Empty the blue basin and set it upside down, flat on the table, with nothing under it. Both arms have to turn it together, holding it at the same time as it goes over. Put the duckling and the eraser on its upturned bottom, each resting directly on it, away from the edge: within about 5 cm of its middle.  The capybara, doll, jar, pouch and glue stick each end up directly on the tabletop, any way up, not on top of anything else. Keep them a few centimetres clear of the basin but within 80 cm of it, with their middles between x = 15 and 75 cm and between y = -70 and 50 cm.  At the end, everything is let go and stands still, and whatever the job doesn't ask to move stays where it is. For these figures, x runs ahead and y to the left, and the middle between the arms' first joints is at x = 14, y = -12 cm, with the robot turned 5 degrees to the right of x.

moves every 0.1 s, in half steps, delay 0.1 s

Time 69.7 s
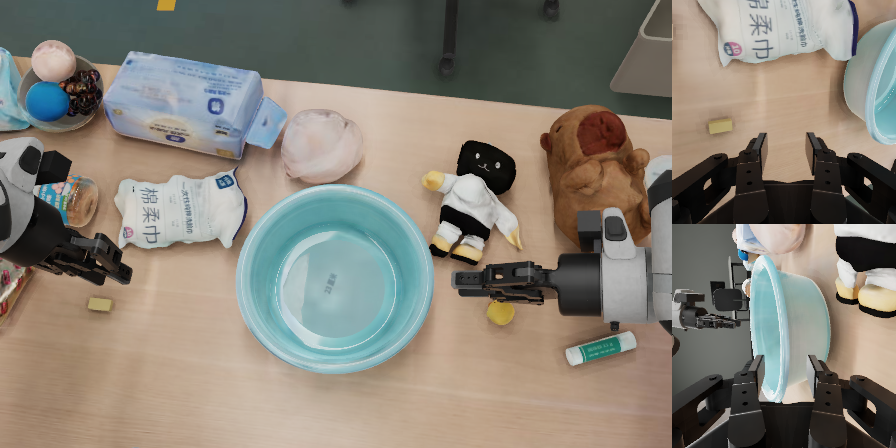C575 R541727296406534508534594496038e579597246 L438722299550585482585448494035e441584234

L564490514502496464500
L562490514502496466500
L556492514503494468500
L552496513503494470500
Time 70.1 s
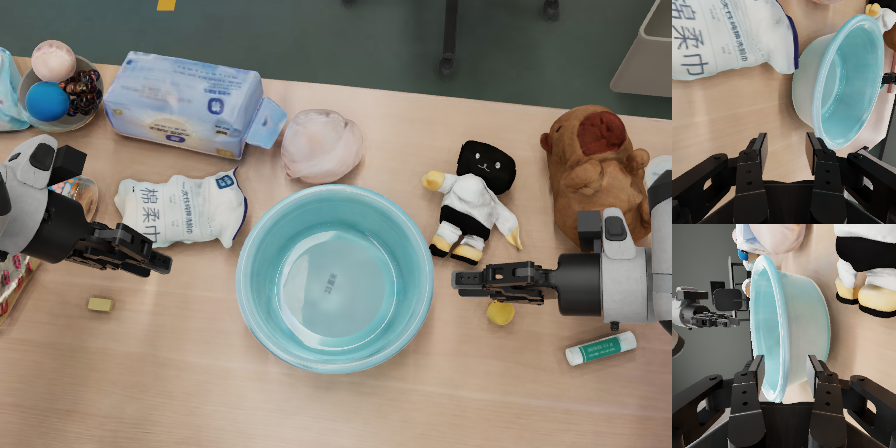C575 R541727296406534508534594496038e579597246 L451720301570570485570429496035e437585240

L549504511503496470500
L545510509503496470500
L523508508502496482500
L517510506502496482500
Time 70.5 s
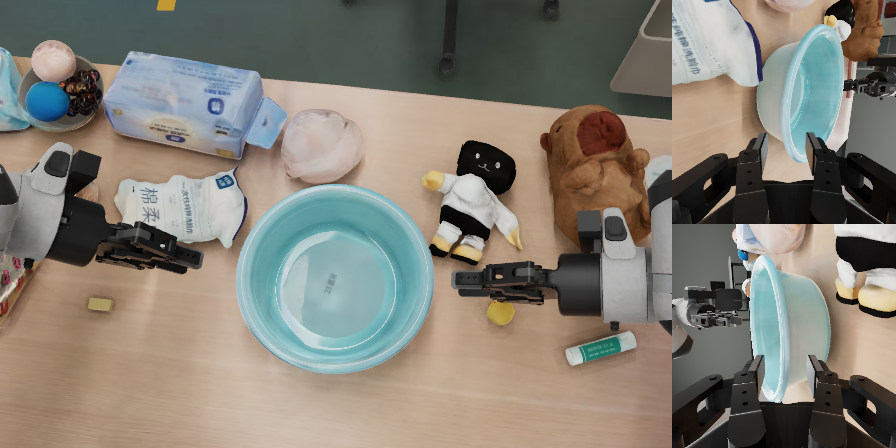C575 R541727296406534508534594496038e579597246 L460721302583555488555417498035e433587248

L519512506504496479500
L519516504502496480500
L509520505503498486500
L505510508503498488500
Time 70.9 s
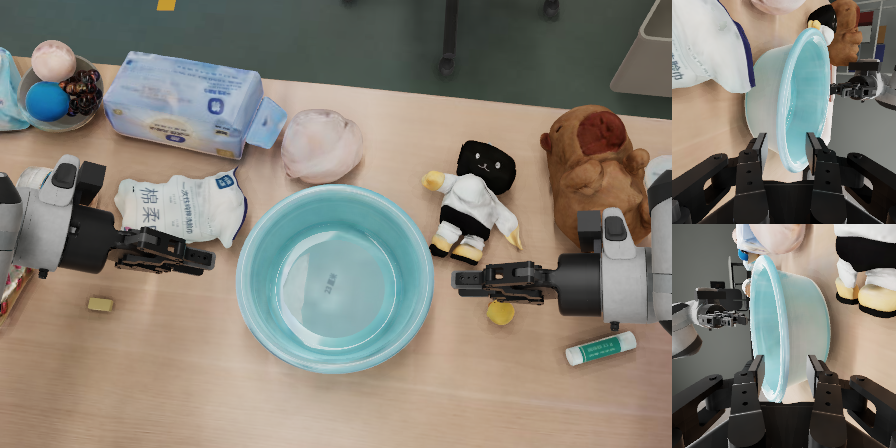C575 R541727296406534508534594496038e579597246 L463723302589545490545411497035e429590256

L504514504501496488500
L504516502501498490500
L504512504501498492500
L502512504501498492500
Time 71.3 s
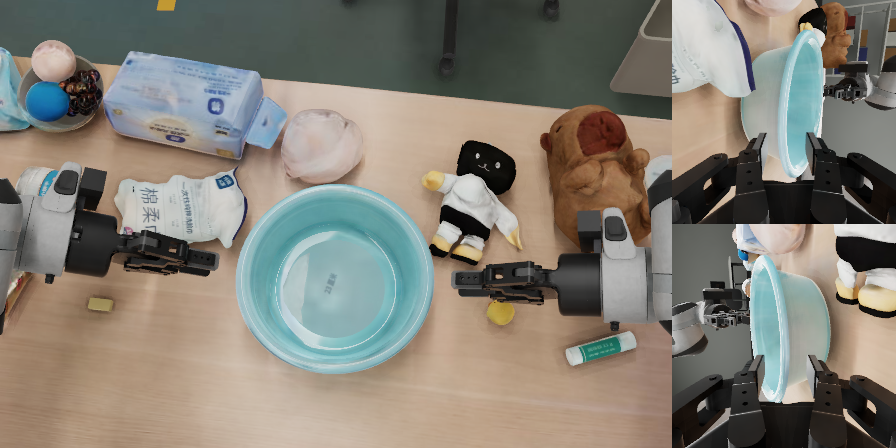C575 R541727296406534508534594496038e579597246 L464726303592538491538408498035e426593261

L502516502501498492500
L502510502501498494500
L500504504
hold
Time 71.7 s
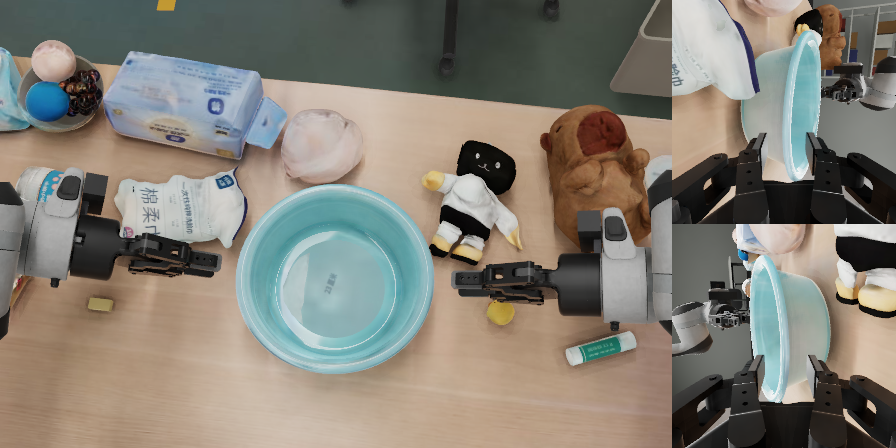C575 R541727296406534508534594496038e579597246 L465727303594534492534406498035e424595265

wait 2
R488504501 L514506501
R476508502 L528512501
R478508504 L526512499
R482508502 L522512502
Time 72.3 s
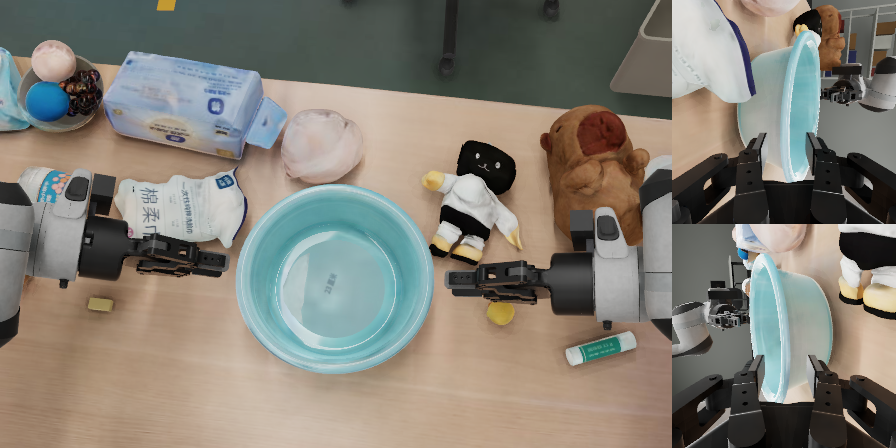C575 R538729296406534507534594496038e578597247 L469729302594534492534406498035e425596265

R486506503 L516508500
R484506502 L518510500
R484506502 L518510500
R486504503 L514508501
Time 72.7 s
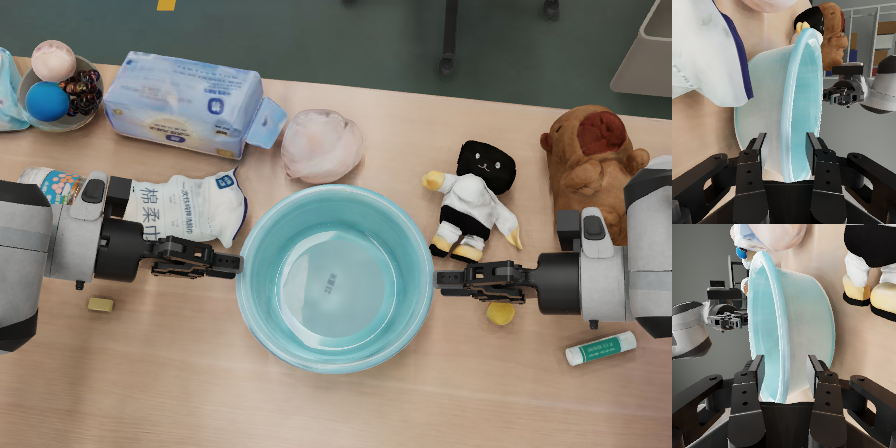C575 R535730297406534507534594496038e577598248 L472730302594534492534406498035e426596267

R486506501 L514508501
R490504501 L510506499
R490504501 L504504502500500500465
R490504501 L500502502500500500465
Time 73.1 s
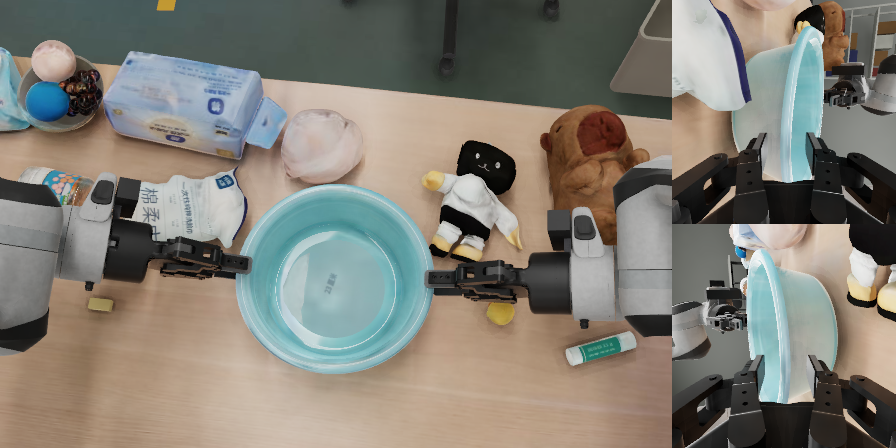C575 R533730297406534507534594496038e576598249 L474731302594534492534406498032e426597268

R488504501 L498502502500500500467
R492504501502500500462 L498502502500500500476
R498500502502502500462 L500502500500500500485
R500500500502502500466 L500502500500500500489
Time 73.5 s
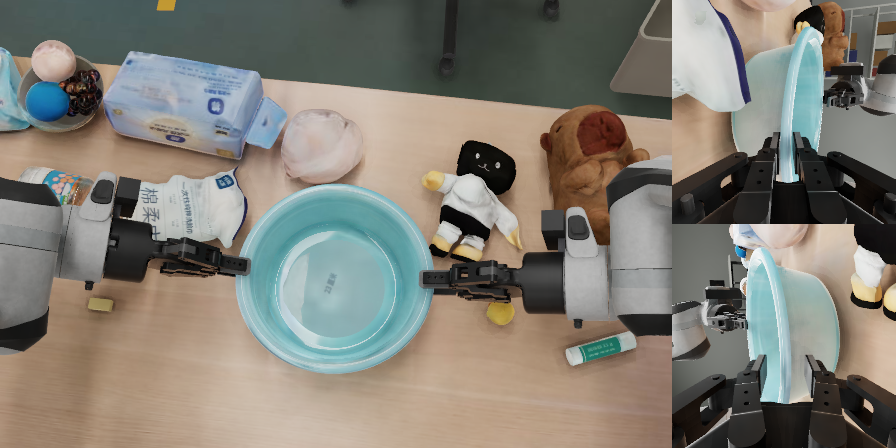C575 R532731297406534507534594497025e576599249 L474730302594534492534406498011e426597268

R500500498500500500475 L500502500500500502489
R500500498500500500484 L500502500500500502489
R502502498500500498489
R502502498500500498489
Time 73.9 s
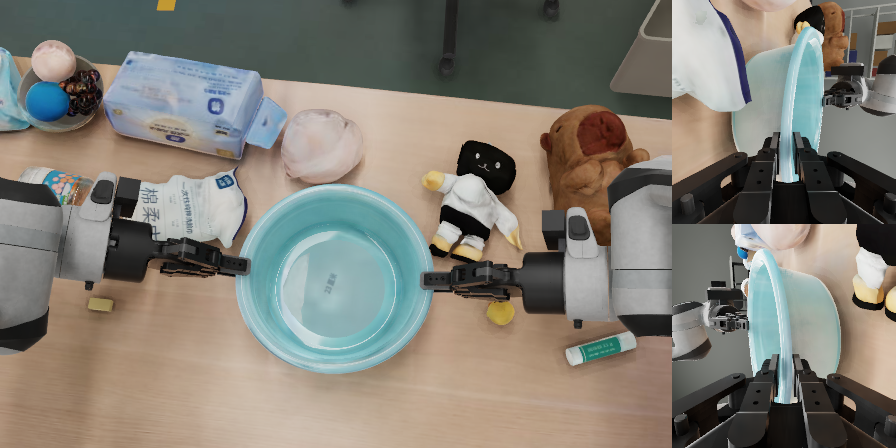C575 R532731297406534508534594497011e576598249 L474731302594534492534406498011e426597268

R502502500500500498489
R502502500
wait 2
R502492496500500504490 L500492496499500494490
R503482492499500510490 L499482492499500490490
R503466472498502518490 L499466472496500482490
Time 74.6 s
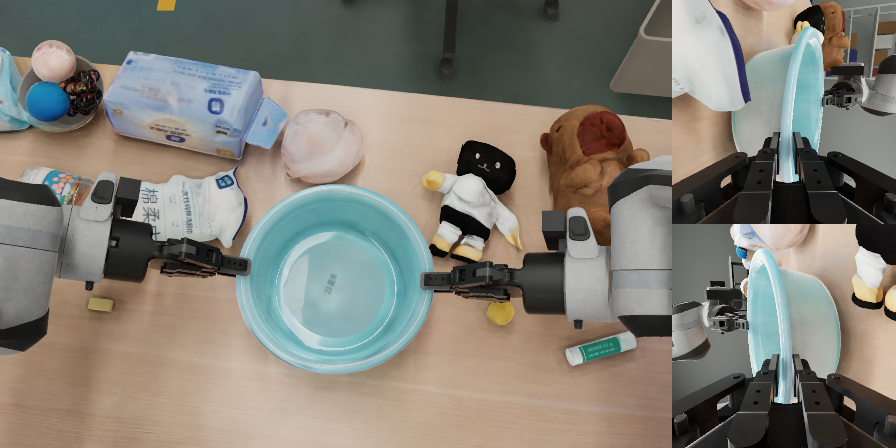C575 R532730296406532508532595496011e577598248 L474730302594532492532405498011e425596267

R504454459498502524490 L497456456494498479490
R506454443496502524490 L500454440490498477490
R508456441494502523490 L501456434490498477490
R504470463495502515490 L500472460495500486490
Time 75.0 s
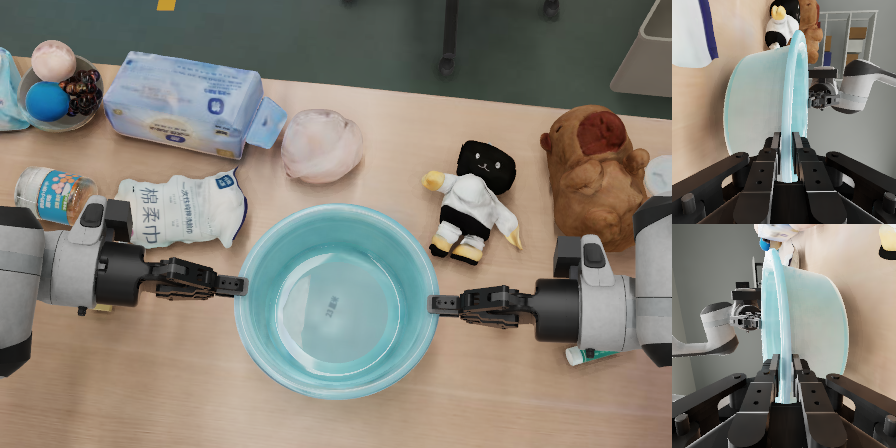C575 R533722285402518508517598492010e580598246 L474722291598518492518402505010e423596265

R503472468494502517490 L498474462491500487490
R504470461490502521491 L497472454486500483491
R506468457485502528491 L499468448479498476491
R507476469482504524491 L500476462478498478491
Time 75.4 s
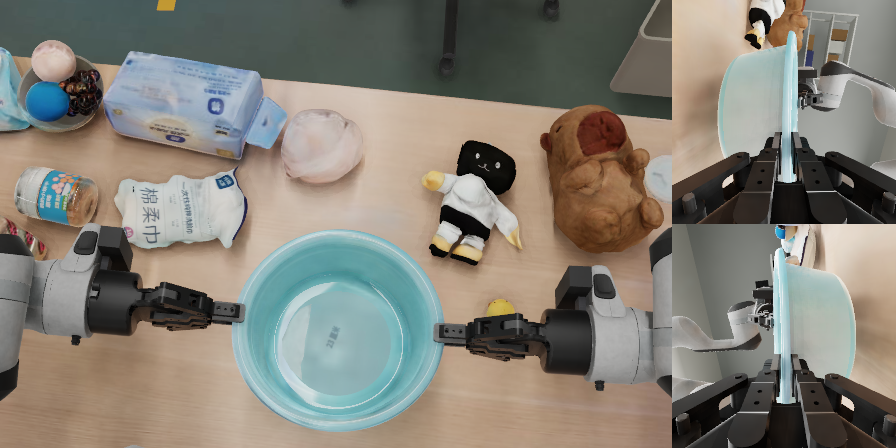C575 R534718276401506508504598483009e583598246 L475717282600506493507401515008e421596265

R503482486473502515492 L498484478471502489492
R503482486465500510492 L500482478464502498492
R501486492456500507492 L498486484456500503492
R502488500450500507492 L499488492450500503492
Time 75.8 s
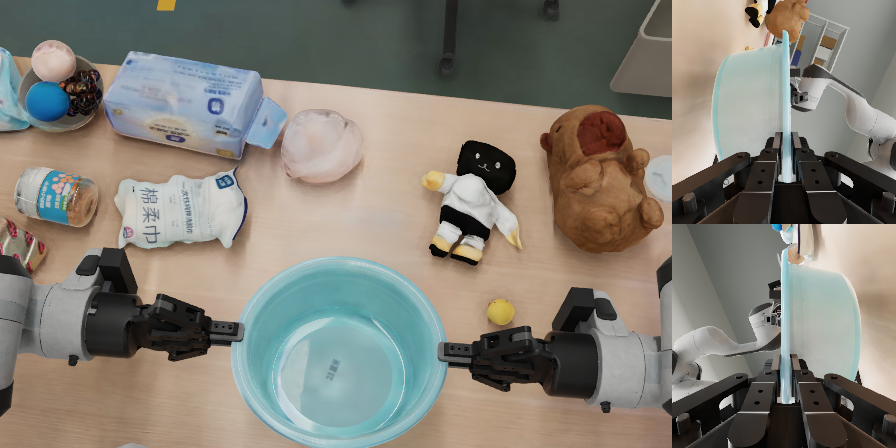C575 R534716272400500508497591458008e585599246 L475716278600502492505409542008e419598266

R501492506444502506492 L498494502444502502492
R501492506440502506492 L498494502440500502492
R501492506440502506492 L498492500438500502492
R501494506440500506492 L498492500440500502492
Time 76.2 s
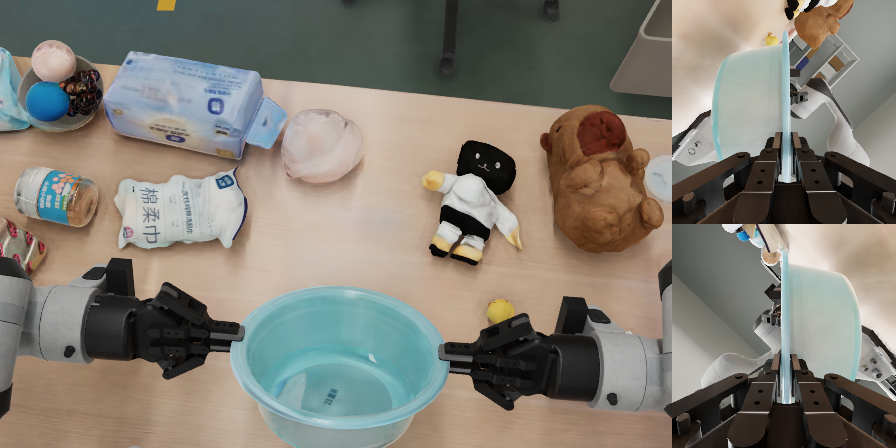C575 R534716272400501508494563423008e584599246 L475716278600501491508436577008e420597266

R503494508440502506492 L500492502440500502492
R503494508440502506492 L500492502438500502492
R503494506440502506492 L500492502438500502492
R501494506441500508492 L498492502440500502492
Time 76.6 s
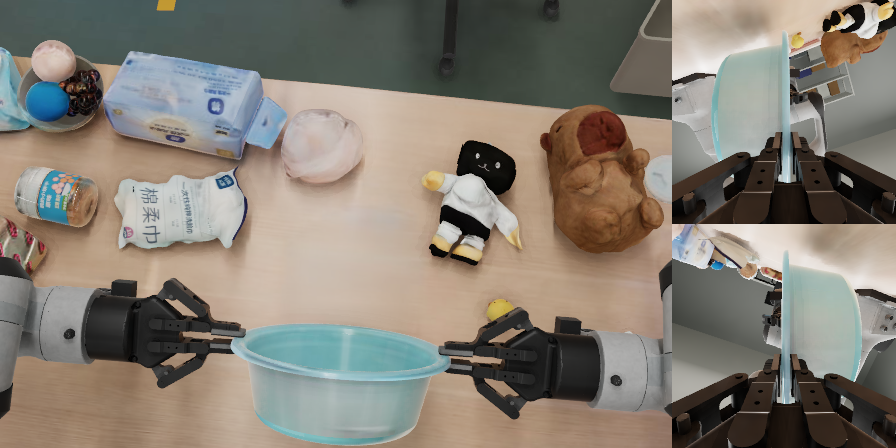C575 R534716273400501509492522403008e584599246 L475716278600501491509478597008e421597267

R501494506441500508492 L498492502440500502492
R501494506441500508492 L498492502438500502492
R501494506440502506492 L498490502438498502492
R501492506440502506492 L498490504438498502492
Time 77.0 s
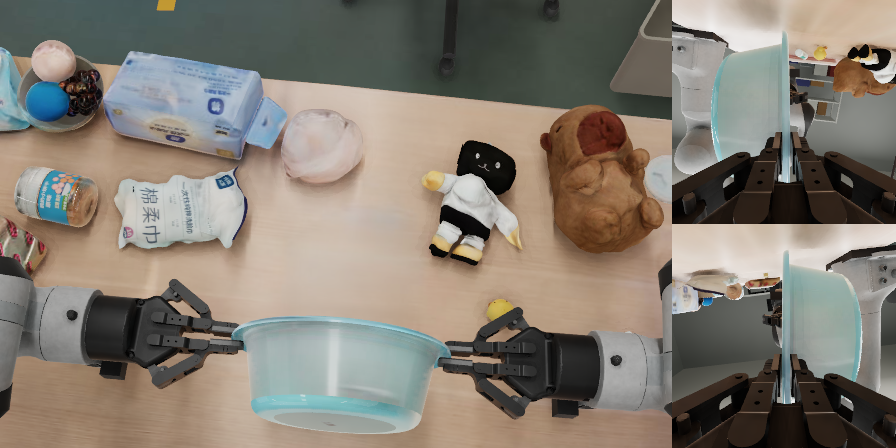C575 R534716273400501508492476403008e583599247 L475716278600501491509524597008e422598267

R500492504440500506493 L498490502440500502492
R500494504441500508493 L498490502440500502492
R500494504441500508493 L498492504440500502492
R500494504441500508493 L498492504438498502492
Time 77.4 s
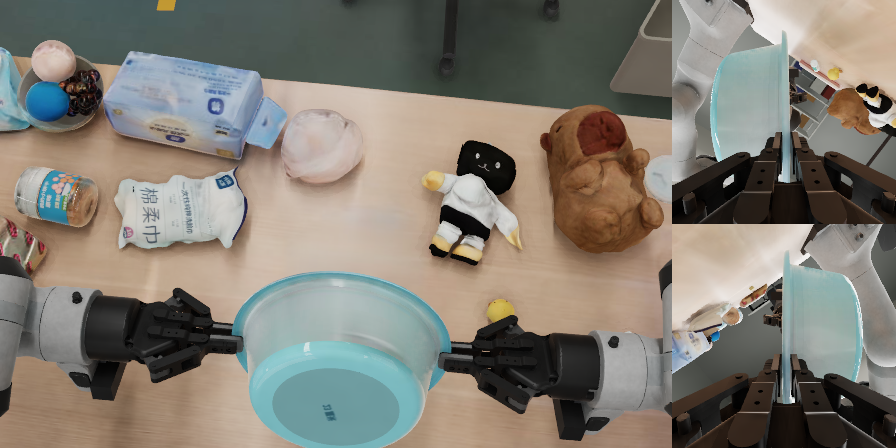C575 R534716273400501509493435424008e583598247 L475716278600501490506565576008e423598268

R500492504444500506493 L498490504442498502492
R500492504448500507493 L498490504448498501492
R500504504456502501493 L498502504456498507492
R502516504461502494493 L498514504463498512492
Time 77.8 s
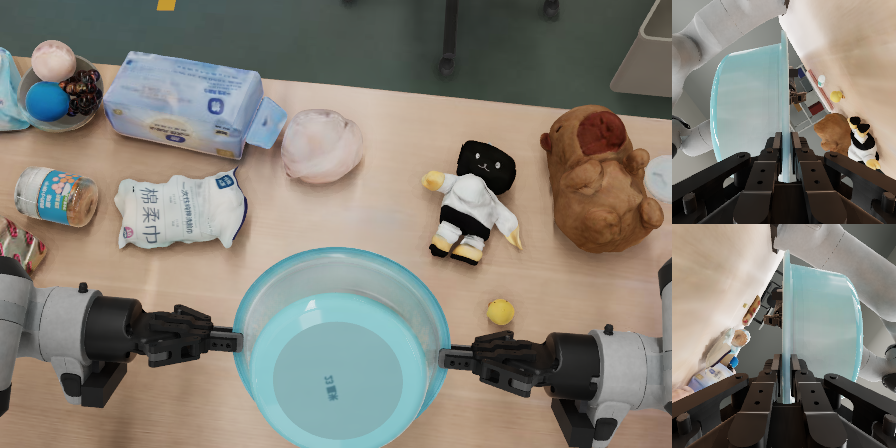C575 R534716273400502508495411456008e582598247 L475717278600502491503589545008e424597268

R502536504466502483493 L498534504468498521492
R502544504470504479493 L496542504472496525493
R500552504471506475493 L496552504475494529493
R502554504473506475493 L496554502477492529493
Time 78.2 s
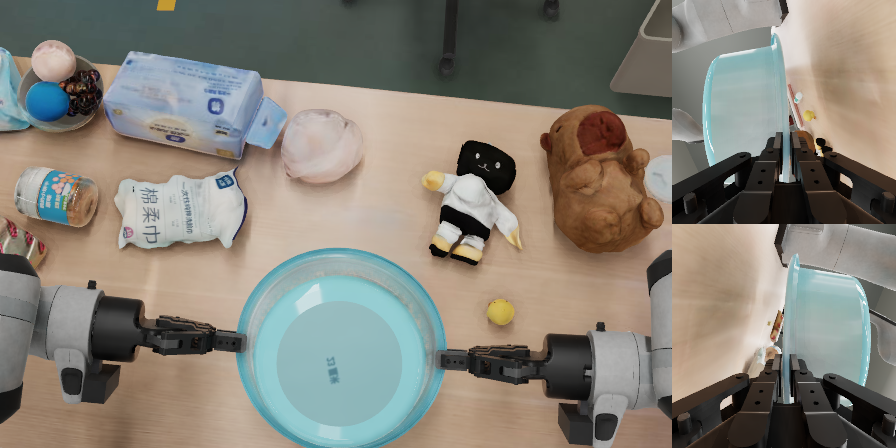C575 R534727273402519508480404480007e579598247 L475726278598518490485596525007e427597268

R503554506477506474493 L496558504479492532493
R503552506481508474494 L498550504483494530493
R502534504488506481494 L499528506490496519493
R500524504490504485494 L498524504494494519493
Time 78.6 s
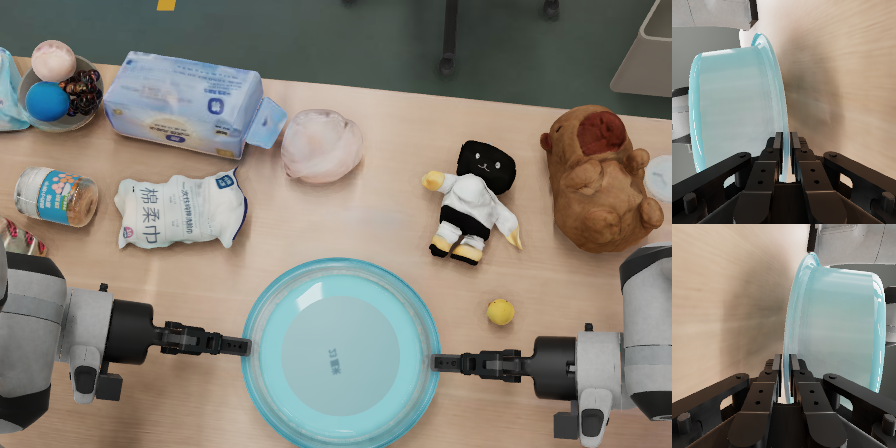C575 R535737272408538508462408495007e575597247 L474737278592537490464593512007e431596268

R501522506492504485493 L498524504494492519493
R502528504492504481493 L498528504494494521493
R500516504495504486493 L499516506495496513493
R498510504497504490493 L499512506497496508493
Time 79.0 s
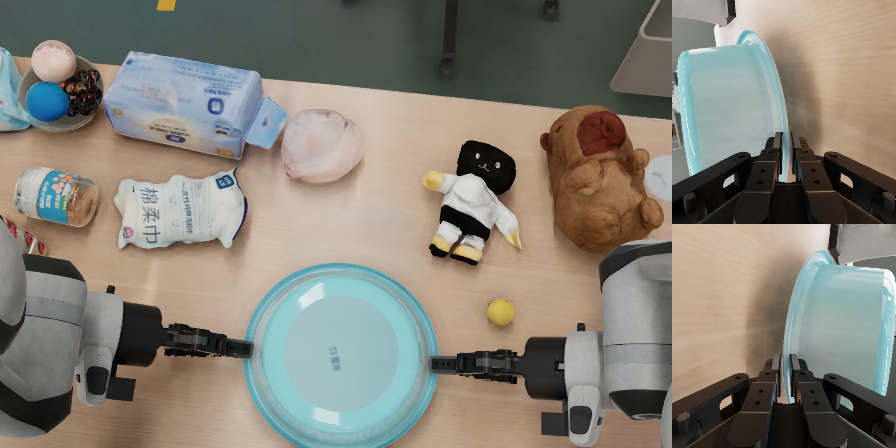C575 R535742273413548507452412502007e572596246 L474742278588547491453588507008e434595267

R500512504497504490493 L498512504497496510493
R500512502497502490493 L500512502497496512493
R501510506499502490493 L500510504499498510493
R500508504501502494493 L501508506501498506492
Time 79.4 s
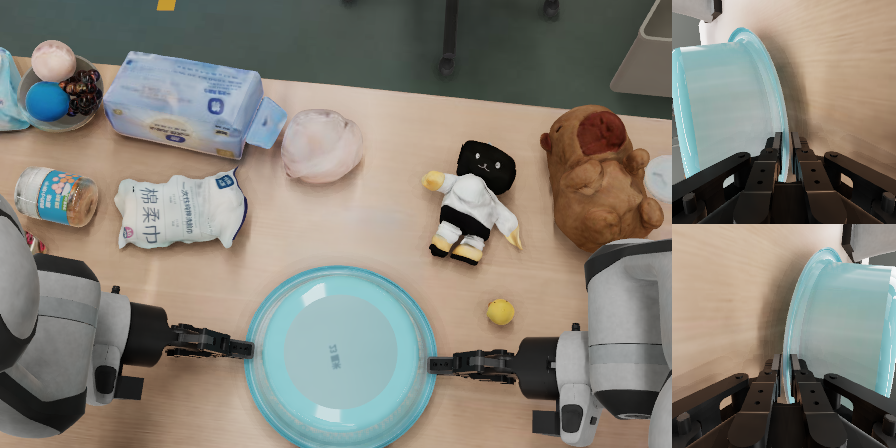C575 R535745273416554507446416505008e570596246 L474745278584554492446584505008e436594266

R498510502502500496493 L498508504500498504492
R498504504 L498506504
R498502504 L500502504
L500498504
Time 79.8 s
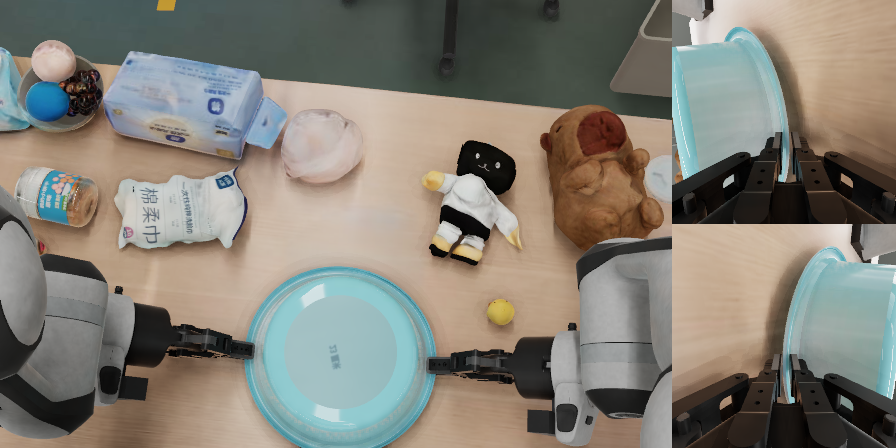C575 R535747273418556507444417505008e570596246 L473747278583556492444583505008e437594266

L500498504
L500498504
L500498504
L500498504
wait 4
R502500500500500500514 L498500502500500500514
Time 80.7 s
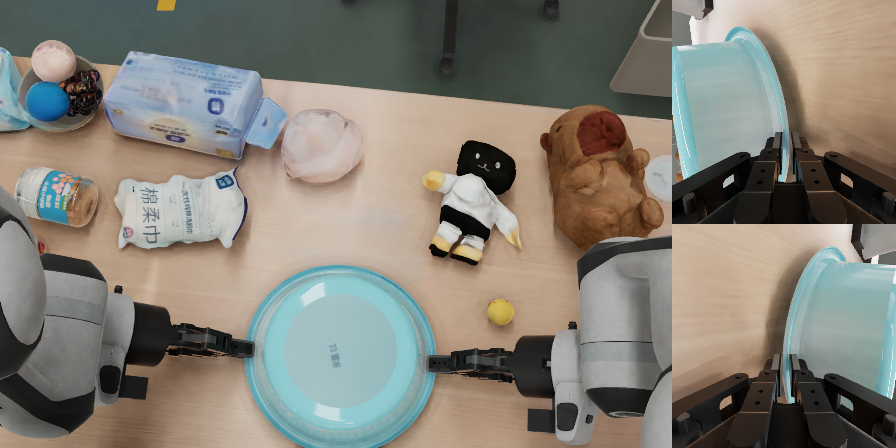C575 R535746273417556507444417505008e570596246 L473747279583556493445583505008e436594266

R504500500500500500511 L496500502500500500510
R510498499500500500511 L490498501500500500510
R516498498 L485498495
R530488501502500500528 L472488497502504500514
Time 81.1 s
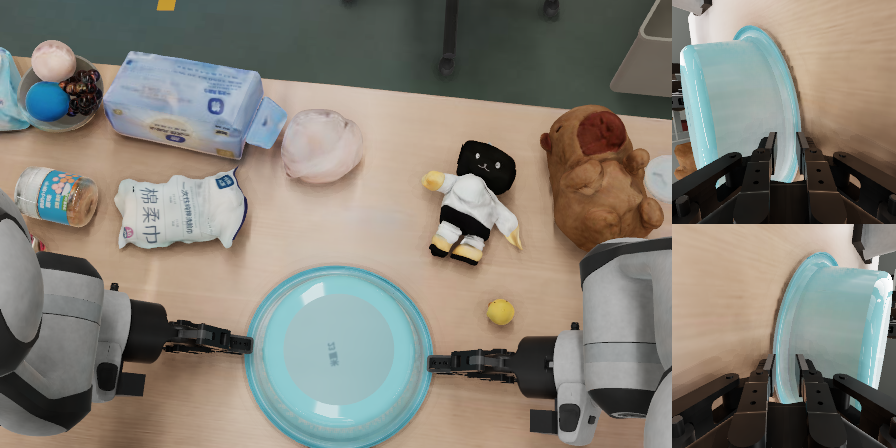C575 R537747273418556507444417505019e571595245 L472747280583556494444583504018e436594265

R541480504504498498528 L460478504504506502514
R533474507513490491525 L467466509515514505511
R519474506521482486517 L479460510525522509500
R507474507524480483508 L489460509529524511500
